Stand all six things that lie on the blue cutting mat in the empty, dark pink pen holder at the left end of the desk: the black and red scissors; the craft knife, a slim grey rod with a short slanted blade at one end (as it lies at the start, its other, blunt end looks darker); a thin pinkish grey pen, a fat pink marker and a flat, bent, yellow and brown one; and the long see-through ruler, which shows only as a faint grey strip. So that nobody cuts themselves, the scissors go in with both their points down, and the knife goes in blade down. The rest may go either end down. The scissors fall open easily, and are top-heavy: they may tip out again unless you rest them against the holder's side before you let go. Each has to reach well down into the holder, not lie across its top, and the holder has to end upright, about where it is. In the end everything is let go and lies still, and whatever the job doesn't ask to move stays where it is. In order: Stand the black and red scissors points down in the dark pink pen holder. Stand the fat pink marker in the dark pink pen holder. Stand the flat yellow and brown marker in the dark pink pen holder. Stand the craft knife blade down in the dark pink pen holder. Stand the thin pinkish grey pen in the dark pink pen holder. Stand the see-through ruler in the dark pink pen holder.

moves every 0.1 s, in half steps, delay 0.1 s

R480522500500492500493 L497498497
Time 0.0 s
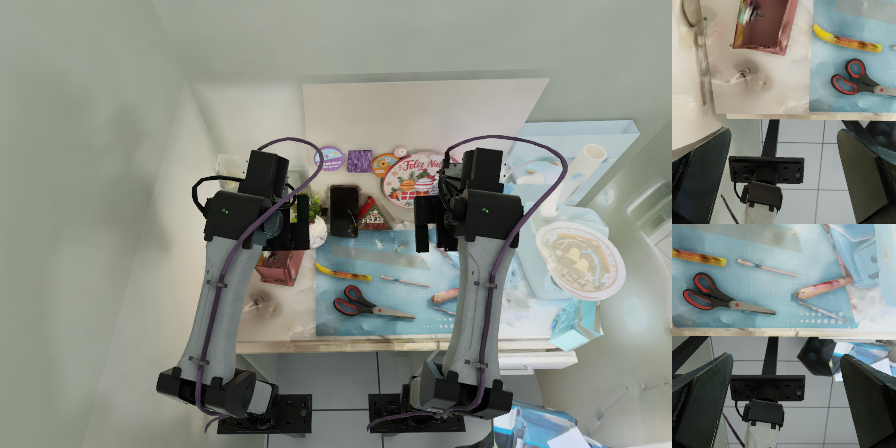C559 R550672342500589545600499502087 L466672343498588547600502501087

R459542501500484500493 L494498493504500499500
R445558500502470498495 L487494480508498500500
R441548503509458496500 L481490469513496501500
R446540506516452496500 L470476458521494501500
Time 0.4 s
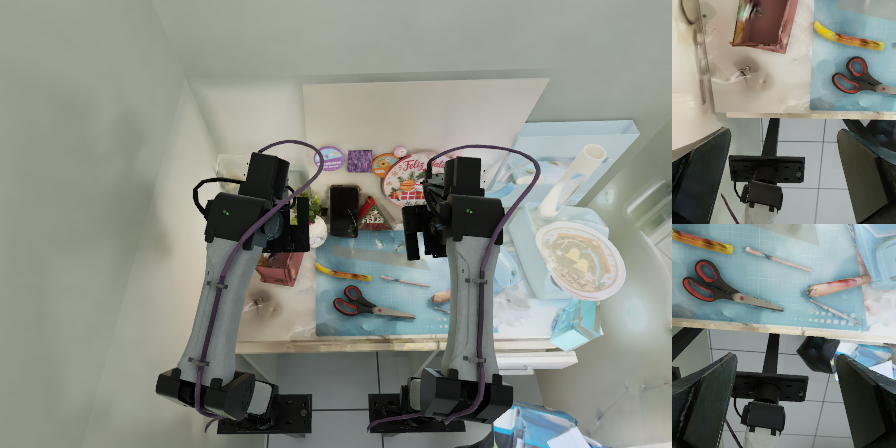C559 R543683341495592539599500513080 L466673341497588547600502501087

R447540510516446496500 L460470452527492500500
R443546513514442499500 L454470449529492502500
R440548514515440501500 L454472451530492504500
R440548514515438501500 L456474452530492506500
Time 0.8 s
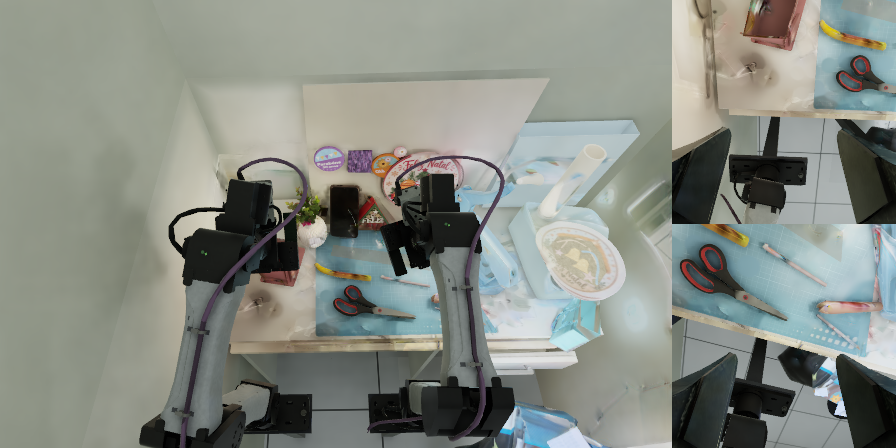C559 R536693342487592538593497537080 L460669332497582557600500505087

R440546514515438503500 L457474454530492506500
R441546513515438503500 L455474455530492506500
R443550511515438503500 L453474455530492506500
R443552509513436503500 L457474456530494506500
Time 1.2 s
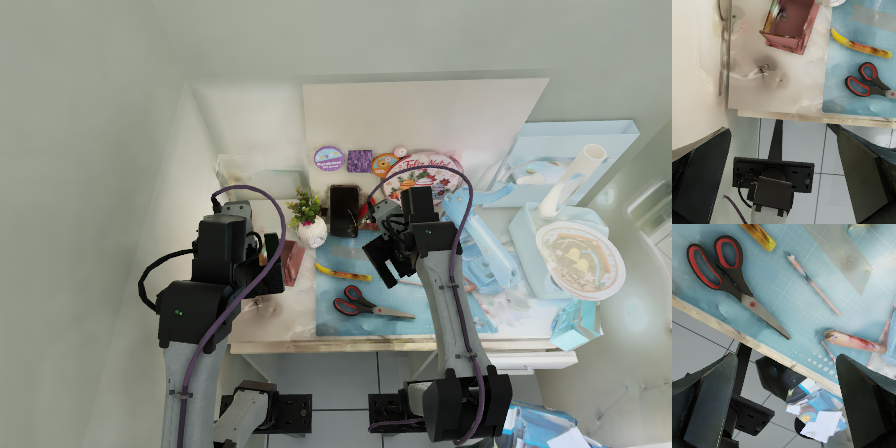C559 R528703343478591534579496562080 L453666322492573567599501511087

R444554506513436503500 L461474455528498506500
R446558508513436505500 L470476460528500504500
R450566505509436504500 L475476463526504504500
R455570502509436504500 L487478470523510503500
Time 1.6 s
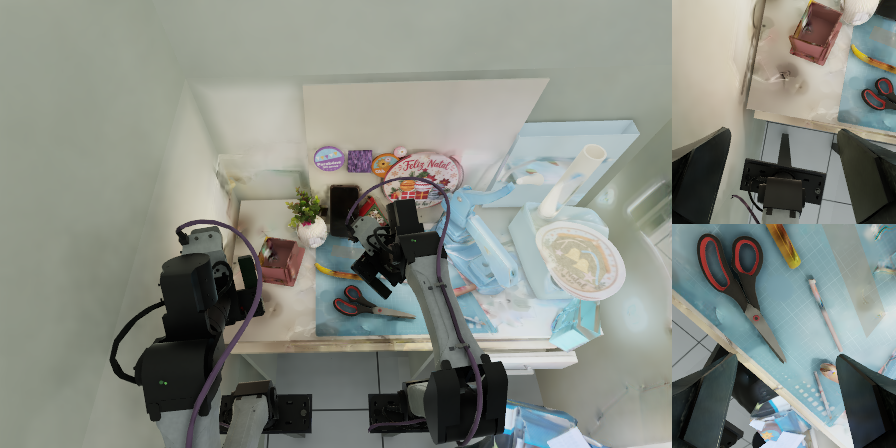C559 R522713343469591529558494581080 L445663312483563575598501521087

R457574501507434505500 L496482482519514502500
R464574496507440505500 L513486495515522503500
R469568497505446505500 L525490503511526502500
R472546496506460507500 L531496503508528500500
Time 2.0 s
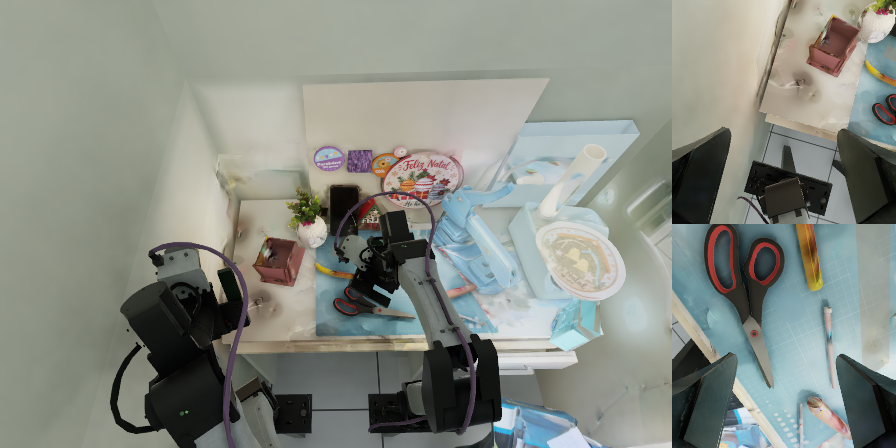C559 R519726342464591521535493593080 L441661310480558579597501524087

R478538495506470507500 L525498501506520501500
R481534490504478507500 L520500500504514499500
R482536486502484508500 L522500499504514499500
R484532485499488506500 L520500500502512500500
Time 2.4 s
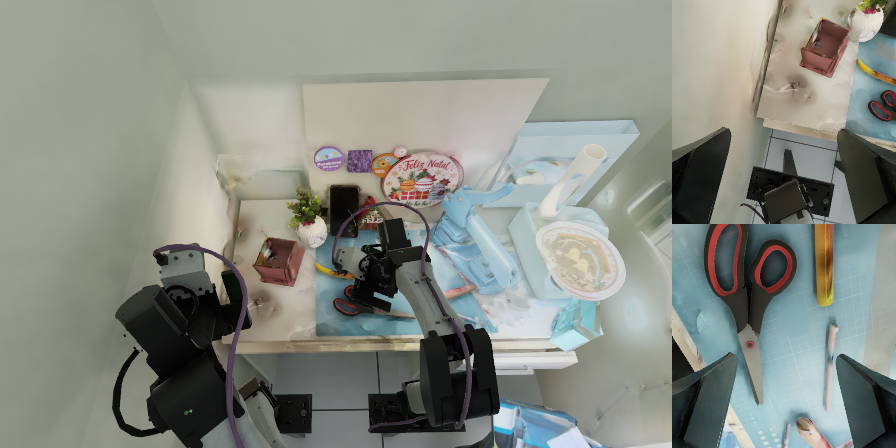C559 R519732342462590519525490596080 L442661310483557581598501520087

R485522487499490506500 L516500498502508500500
R485518489497492507500 L510500498
R485518487497492507500
R486522483495492507500
